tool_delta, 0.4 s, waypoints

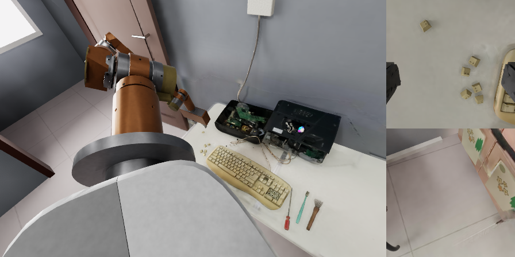R 722 779 -215, 61 74 27, 42 -2 -91, 84. L -101 786 718, 15 97 17, 81 -2 -59, 63. Base. Head 65 56. Camera 952, -14 74 65, 98 18 0

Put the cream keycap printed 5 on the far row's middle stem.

R499501500 L518477538501479474482 B500500499
